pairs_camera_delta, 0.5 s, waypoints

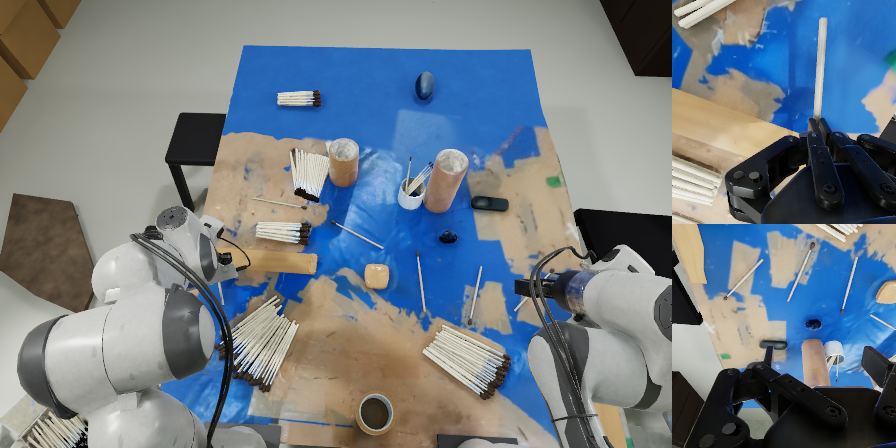R 419 123 799, 4 4 100, -100 -1 4, 88. L -350 142 1152, 1 46 89, -96 27 -13, 6. Camera 1140, 0 -49 -87

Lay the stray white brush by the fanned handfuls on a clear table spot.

L: position x=+2 y=+10 z=-11 rotation rx=-0.9 ry=-0.5 rz=-0.5 grip=-6
